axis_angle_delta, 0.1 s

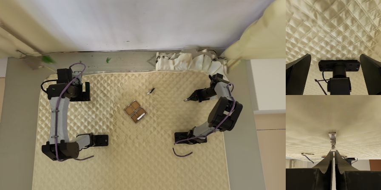R 244 -323 32, -10 41 -91, -98 -17 3, 3. L 242 329 185, 18 0 -98, -1 -100 0, 86. Camera 70 -11 1111, 19 -1 -98, -3 -100 0

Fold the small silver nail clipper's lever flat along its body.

right position: 0.2 -0.5 -1.9; rotation: -0.28 -0.50 0.82 1.8; gripper: 0.3
left position: 0.0 0.0 0.0; rotation: 0.26 -0.67 0.70 0.1; gripper: 8.7
